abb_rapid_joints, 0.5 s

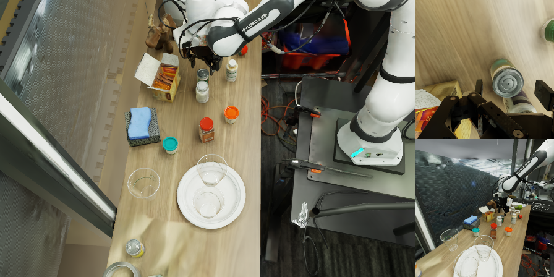R joints -38 25 29 -115 -17 136 -75, 589 -107 84, -1 0 -100, -97 25 1, 67. Camera 406 638 1105, 9 -42 -90, -98 -22 0
MoveAbsJ [-37.8,24.9,28.6,-115.4,-16.9,135.5,-75.4], vmax, fine, tool0;
g_MoveTo 66.9;

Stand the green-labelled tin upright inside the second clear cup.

MoveAbsJ [-37.1,26.0,27.8,-116.4,-18.1,137.9,-73.0], vmax, fine, tool0;
